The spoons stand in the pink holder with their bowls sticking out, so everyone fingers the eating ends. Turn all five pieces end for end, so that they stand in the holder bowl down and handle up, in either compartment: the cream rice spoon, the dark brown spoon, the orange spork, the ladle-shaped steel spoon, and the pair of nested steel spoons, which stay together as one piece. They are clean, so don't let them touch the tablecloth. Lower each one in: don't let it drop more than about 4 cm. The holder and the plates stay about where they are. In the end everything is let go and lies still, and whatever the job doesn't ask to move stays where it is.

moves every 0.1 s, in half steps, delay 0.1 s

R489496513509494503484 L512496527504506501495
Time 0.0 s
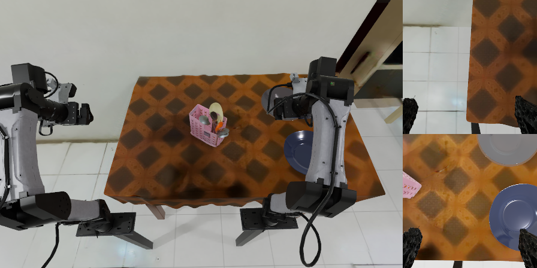C557 R571640363500589546600499503094 L393638354498589546600499506094

R477494524521488507484 L523492556509512505495
R467496531528482511463 L554494585509526505490
R455490534535478514471 L574492602511534506492
R449484534541476516469 L597492608513540504494
R444484534543474516482 L610496606513542504500
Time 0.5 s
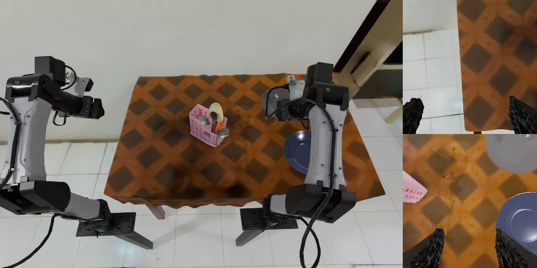C557 R568644366493585552600504508047 L403640365504590544600500490083

R441486531545470517491 L623500598511544504500
R441484531546470515500 L630502591511544504500
R441482527546468515500 L637506577511542504500
R439478524548466514500 L640510567511542504500
R439478518548466514500 L644514554512540502500
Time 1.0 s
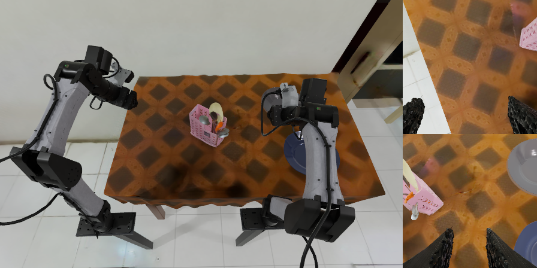C557 R560648369477573564597511522034 L429646381516590541592501461081

R439478513548466514500 L649516547512540502500
R437476506549464512500 L651520535511540499500
R437476505549464512500 L653520528511538499500
R437476498549462510500 L653524515511538499500
R439478493549462510500 L654526505511538499500
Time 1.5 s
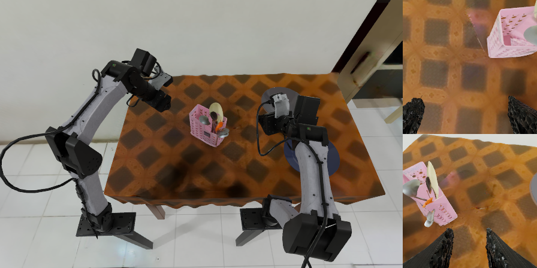C557 R551653369460557572591513540034 L460654386526590536578503438081

R439478486548462508500 L654530494509536499500
R441480480548462508500 L651532489509536499500
R444480477546464507500 L627534492507530498500
R447484474542466506500 L605536495504524499500
R453482476539468504500 L570534506502516501500
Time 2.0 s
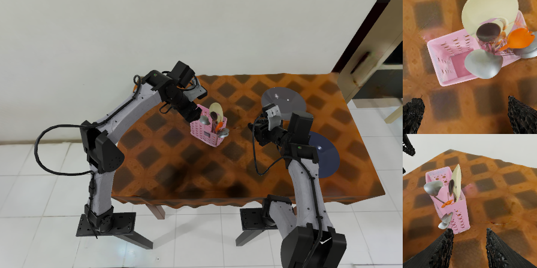C557 R542657365445540573582509557034 L488663382532590529562503421081

R459480478535472503500 L546530513502510501500
R468480481528478503500 L529524514502506501500
R473480485523482501500 L522516511
R482480490516488501500 L517504506503504499500
R489482494511492499500 L513498500501504498500
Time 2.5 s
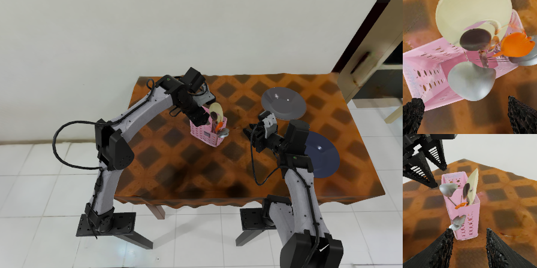C557 R538659362437531571576504565034 L494670383531591526559503419081

R491484495508494501500 L513498500
R489484494508494501500 L513498500
R489484494508494501500 L513500500
R491484495508494501500 L511502499
R491484495508494501500 L511502499
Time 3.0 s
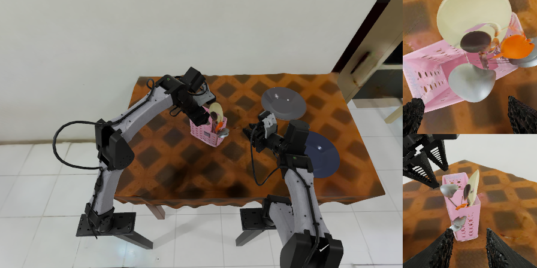C557 R538659362437530571575504566034 L494670383532591527559503419081

R489484494508494501500 L511502499
R489484494508494501500 L511502499
R491484495508494501500 L511502499
R491484495508494501500 L511502499
R491484495508494501500 L509502497
R491484495508494501500 L506500496
R491484495508494501500 L504500495
R491486495508494501500 L501498496
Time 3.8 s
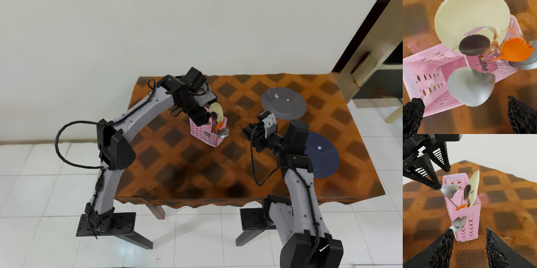C557 R538658362436530571575503566034 L495670383532591527558503419081

R493488496506496500500 L501500496
R494494498 L501500496
R496498499 L501500496
R496500499 L501500496
L501500496
L501500496
L501500496
L501500496
L501500496
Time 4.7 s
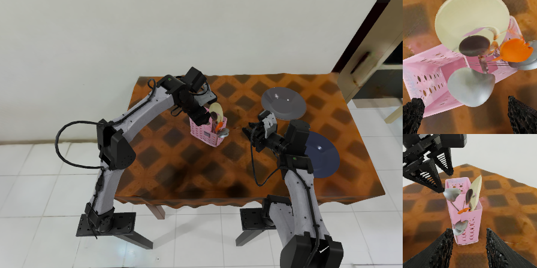C557 R537657362435528571574501567034 L495670383532591527558503419081

L500502494
L500502494
L500504494
L501512492495506503500
L502520488492508506500
L503534484487510508500
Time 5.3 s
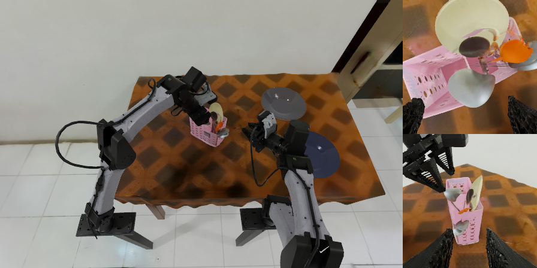C557 R537657362435528571574501568034 L496670384532591527557504418081

L502544480484510510500
L504548480484508510500
L506544483485506508500
L506530487489506503500
L506524489491504501500
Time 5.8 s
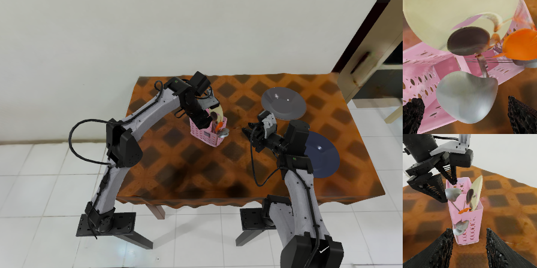C557 R537657362435528571574501568034 L497678383528594521554502416081

L505518491491504501500
L505518491493502502500
L503520491493502502500
L500518487491502501500
L502512494496500501500
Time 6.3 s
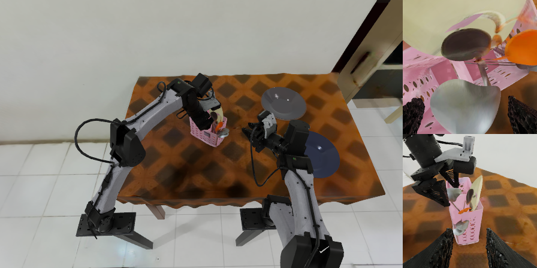C557 R537657362435528571574501568034 L498680384527594519553502416081

L504508499498500499500
L507504504501500496500
L507502504
L507500504
L506502502
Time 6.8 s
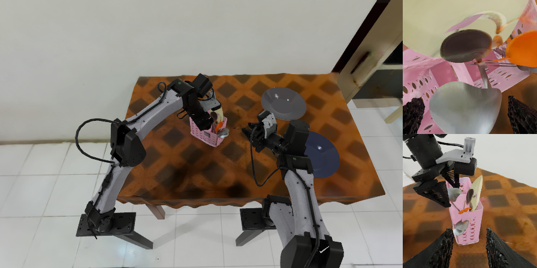C557 R537657362435528571574501568034 L498681384527594519553502416081

L504502501
L504502501
L504502501
L504502501
L504502501
L504502501
L504502501
L503504499
L503504499
hold
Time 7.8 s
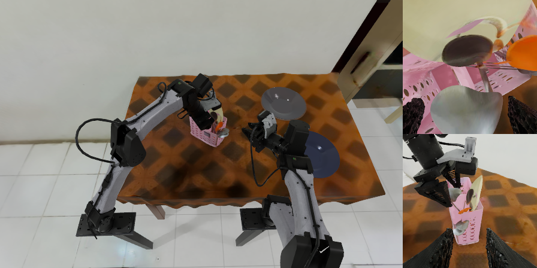C557 R537657362435528571574501568034 L499681385528594520553502416081

hold
hold
L501498498498500499460
L501498498498500499460
L501498498498500499460
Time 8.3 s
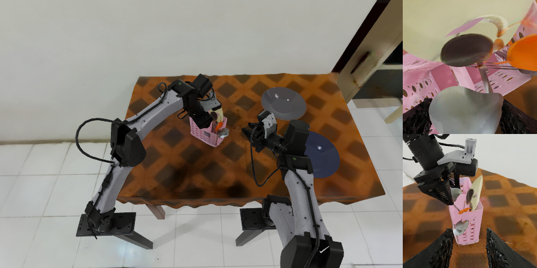C557 R537657362435528571574501568034 L499681385528594520553502415056

L499498497498500499460
L499498497498500499460
L501498498498500499460
R494486500496498505500 L489492490499498504490
R489472501494498513500 L478484482497498508490
R483464501486498523500 L472482478500498513490
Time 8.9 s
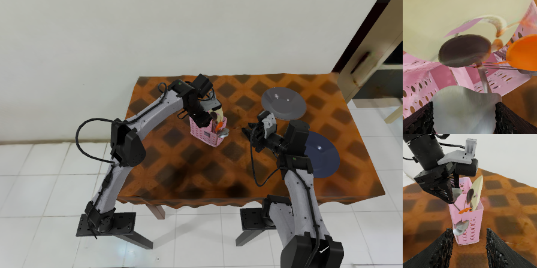C557 R536657362434528570573502568034 L499681384528594520553502415049

R480454504480500529500 L465478473501498515490
R477450505474502534500 L462464468506496519490
R477450507470502539500 L461450466512494521490
R475452504468502540500 L462434462516494522490
R476452503468502540500 L461420460518492521490
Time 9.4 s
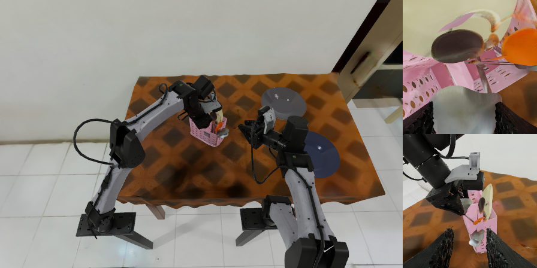C557 R532651361430525567571522567034 L498680382524595522552507415049

R475444500468502540500 L459404457520490515490
R475440500470502539500 L458394456522490511490
R475438500470500539500 L452386453521490507490
R475442500468500538500 L449386449520490504490
R475442498467500537500 L442386445516490501490
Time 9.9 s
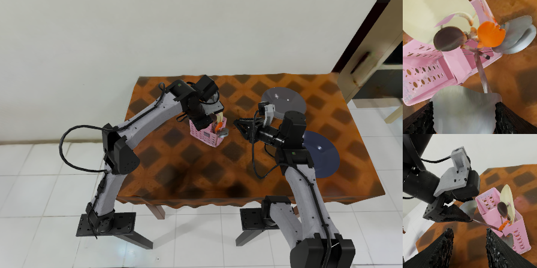C557 R526645360424522562563550559034 L497668374519593531550518416049

R475440498467500537500 L439386442516492497490
R476440496467500535500 L445368444515496486490
R476444496467500535500 L451352446518500478490
R475446494465498535500 L469348473518500458490
R477444494465498535500 L487348496520500441490
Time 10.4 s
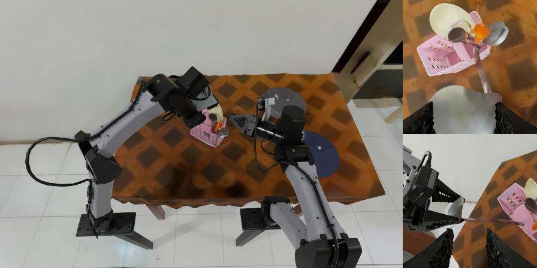C557 R521638358420518557549573547034 L491648365526588539551521417049

R477442494465498535500 L492360512520500427490
R477440494466498533500 L489372526519500418490
R475442492466496533500 L485386527519502416490
R477440492466496533500 L487380521525506413490
R478442491464496532500 L482380509530512415490
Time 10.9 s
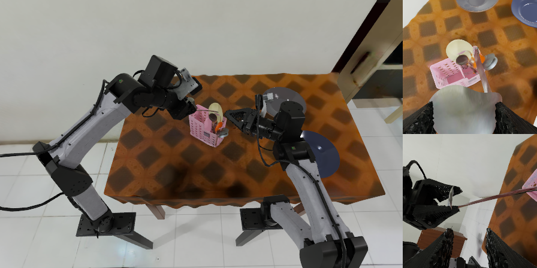C557 R516631356415514551533590529034 L487633366555571543556506418049

R478440491464496532500 L477376499534516416490
R477440488465496530500 L470380484540520423490
R477442488465496529500 L463386473543522428490
R477448494471494524500 L458402456545524435490
R476456503475496519500 L451412446547526440490
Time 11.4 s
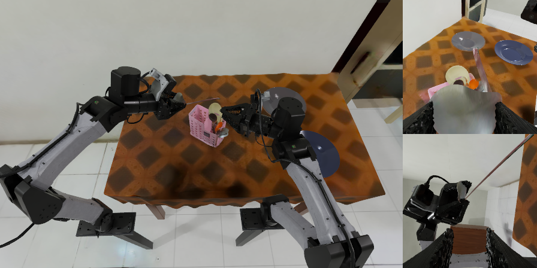C557 R511624352411510544516598509034 L479628365580540545551494414049

R474468508481494513500 L449430437547526448490
R473474512487494506500 L451440433546526456490
R479476514494496504500 L458450437541522465490
R481478513497496503500 L463458441537518472490
R486478510 L471464455530514478490
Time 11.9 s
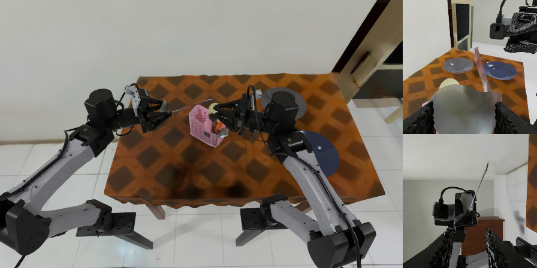C557 R506623352408511538510599497034 L469628357591512539540498408049

R488476511501498503500 L476468465525508483490
R495474509 L484468480516502489490
R499476508506502502500 L488470492511498493490
R500476506506502502500 L489468494508496494490
R502476507506502502500 L489470496508496494490
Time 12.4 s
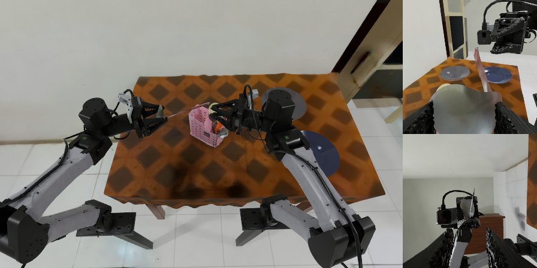C557 R504624353407512536511599495034 L467629353593505535535502406049

R500476506506502502500 L489470496508496494490
R500476506506502502500 L489470494508496494490
R500476506506502502500 L489470496508496494490
R502476507506502502500 L489470496508496494490
R500476506506502502500 L489470494508496494490
R502480507 L489470494508496494490
R502486507 L489470494508496494490
R502486507 L489470496508496494490
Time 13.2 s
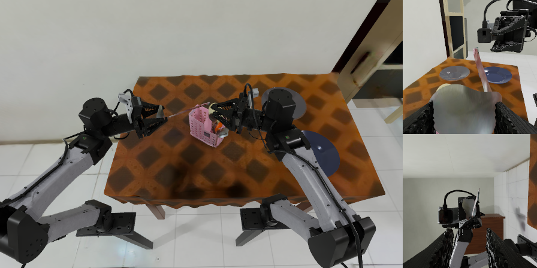C557 R504622353407511536510599496034 L467629353593505535535502406049

R500486506 L489470496508496494490
R502486507 L491472497506496494490
R502486507 L491476497506496496490
R500486506 L491476497506496496490
R502486507 L491476497506496496490
R502486507 L491476497506496496490
R500486506 L491476497506496496490
R500486506 L491476497506496496490
R502486507 L491476497506496496490
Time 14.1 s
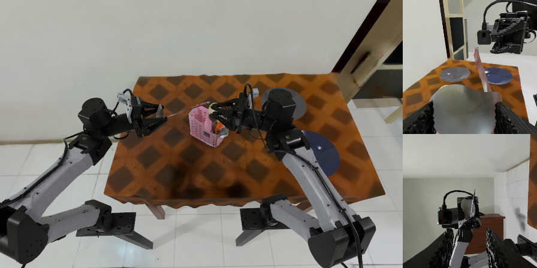C557 R504622353407511536510599496034 L467628353593504536535503407049

R502486507 L492480497506496496490
R500486506 L494486500
R500486506 L497494503
R502486507 L496500505
R502486507 L498500506
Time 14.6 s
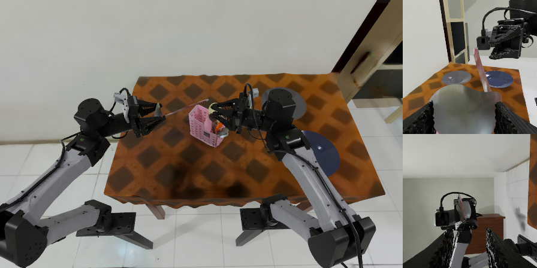C557 R504622353407511536510599496034 L466625352593501536536505407049

R502486507 L498502506
R500486506 L499502504
R500486506 L499502504
R502486507 L499502504
R502488507 L499502504
R500490506 L499502504
R500490506 L499502504
R502490507 L499502504
R502490507
R500490506
R500490506
R502490507
R502490507
R501490504
R497486516
R492482525500504500500
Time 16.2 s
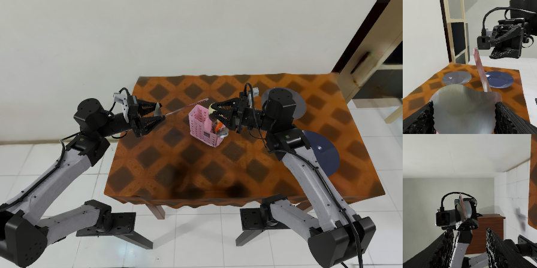C557 R504622353407511536510599496034 L466625352593501536536505407049

R482486534496502499500
R475494538492502497500
R473502537489500496500
R475506536487502496500
R484506530489504496500
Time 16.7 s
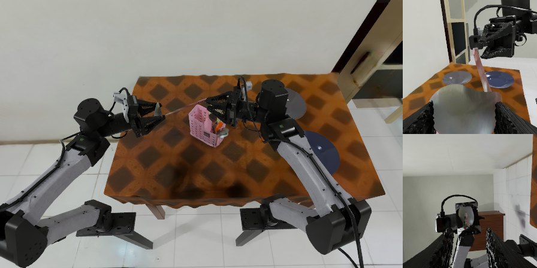C557 R499621358406513532511599494034 L466625352593501537537505407049

R487508525489504496500
R489512522487504496500
R489512520487504494500
R492514516487504494500
R495514515487504494500
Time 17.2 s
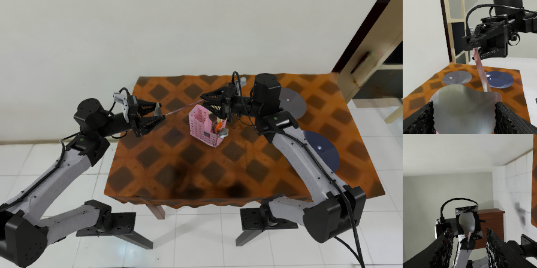C557 R496620361406514530512599491034 L466625352593501537537505407049

R498514512489504496466
R499514510491504497466
R499508504496502499488
R496502499500500500500
R497502501
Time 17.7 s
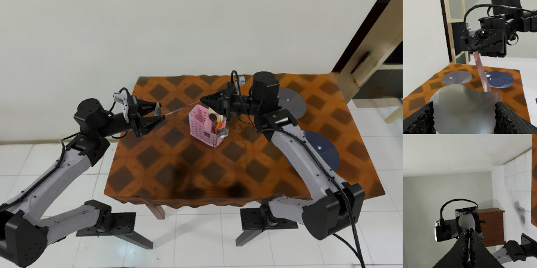C557 R495621362406515530513599490004 L466625352593501537537505407049

R497502501
R497504501
R497504501
R497504501
R497504501
R497504501
R497504501
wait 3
L500500500500500500531
L500500500500500500531
L502500501500500500525
R506500506
R508500507
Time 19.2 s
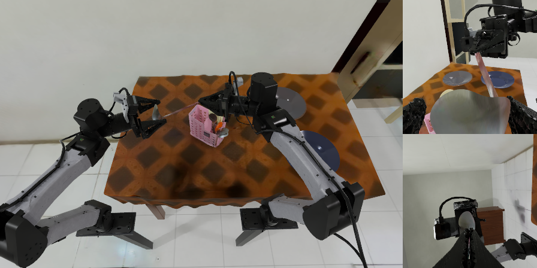C557 R494621361405515529513599491004 L466625353593501537537505407078

R508500507
R508500507
R508500507 L487510489493500502500
R508500507 L471518480489498503500
R506500506 L440520470487492502500
R504500506 L420516456487486502500
R505510523504508487497 L446522480491488503500
R508520540511514472497 L483536507491490508500
R502518558526514458497 L506548525489496509500
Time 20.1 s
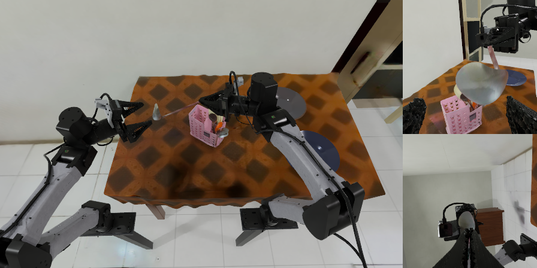C557 R494621362406517531515599491004 L453626351587501549549504413078

R498510565539512446497 L509550530491496508500
R496508564547506435497 L508546526493496508500
R494512557551500428497 L510532520500496506500
R496522549549496421497 L511522518506496506500
R502532545549492417497 L513524519508496507500
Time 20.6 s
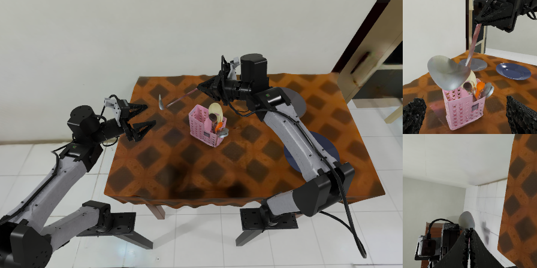C557 R493620376416533544543589515004 L454635357585508552552498415078

R504536537545488414497 L510528520506496508500
R510538533542484413497 L510528520503498509500
R513540523538478411497 L511532518503498509500
R517542518536474411497 L511534516501498509500
R520544511531472411497 L512536515503498509500
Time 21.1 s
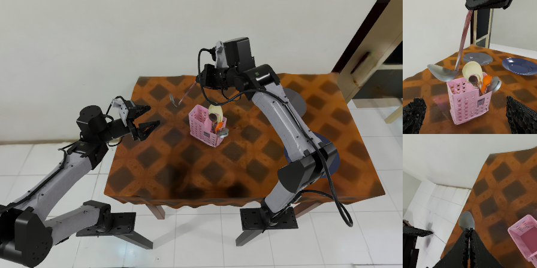C557 R492621386433553553574553541004 L456642362583512554555498417078

R522544505528470410497 L512534515503498511500
R521542501524468415497 L513534513503498511500
R524542497520468420497 L511532510503500509500
R523540493514472431497 L510528508501500509500
R520534492509476440497 L508522507502502507500
